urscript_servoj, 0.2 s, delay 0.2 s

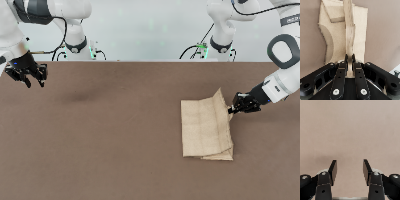R joints -7 -16 1 -130 0 115 -6, 466 -444 204, 0 1 -100, 4 -100 -1, 46. L joints -19 6 18 -120 -41 116 28, 550 311 131, -2 -56 -83, -6 -83 56, 12. Camera 1050 -41 877, -60 3 -80, 3 100 2
servoj([-0.1162, -0.2735, 0.0231, -2.2687, 0.0037, 2.0013, -0.1064]) # right
rq_move(120) # right
servoj([-0.3376, 0.0973, 0.3138, -2.0873, -0.7151, 2.0301, 0.4858]) # left
rq_move(221) # left

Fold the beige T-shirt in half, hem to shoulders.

rq_move(121) # right
servoj([-0.2794, 0.2604, 0.3146, -2.0517, -0.8351, 2.0225, 0.6531]) # left
rq_move(255) # left
